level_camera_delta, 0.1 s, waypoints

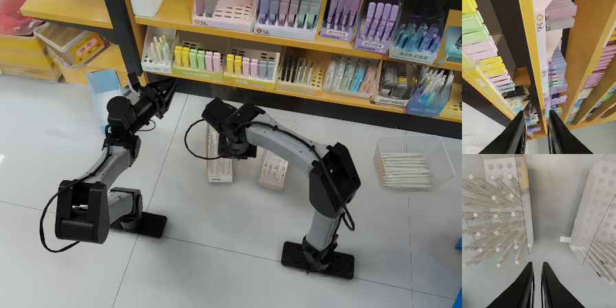R 18 932 598, 1 95 32, 100 1 -7, 10. L -166 811 748, 64 -12 76, 4 -98 -19, 23. Camera 1100, 0 84 54, 100 0 0

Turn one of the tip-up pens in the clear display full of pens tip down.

R480502500497499500499 L501500500499500500501
